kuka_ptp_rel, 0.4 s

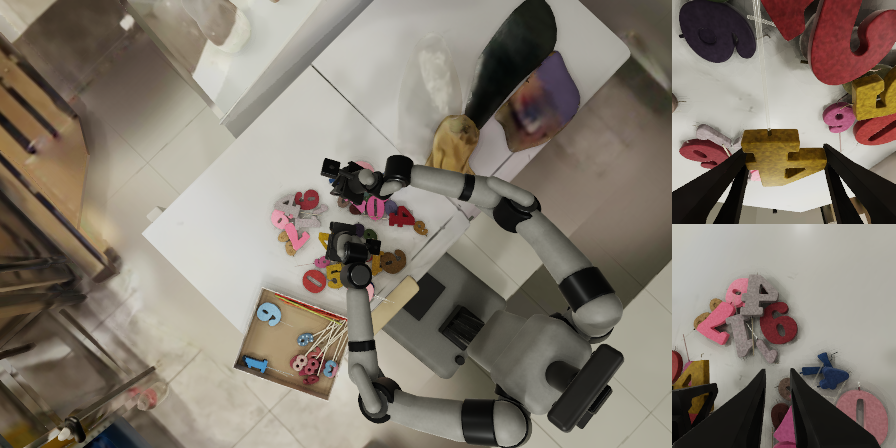R joints -59 15 -40 -63 70 57 0, 622 -40 129, 43 44 -79, 42 -87 -26, 20. L joints -55 29 -56 -90 -48 -11 -83, 537 75 66, 25 17 -95, -51 86 2, 58. Camera 517 95 1366, 3 -5 -100, -78 -63 0

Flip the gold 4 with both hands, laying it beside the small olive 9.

R: GRIP(19.7)
L: PTP_REL {A1 1.36, A2 -4.02, A3 0.03, A4 8.40, A5 -9.46, A6 0.94, A7 4.59}
L: GRIP(17.7)
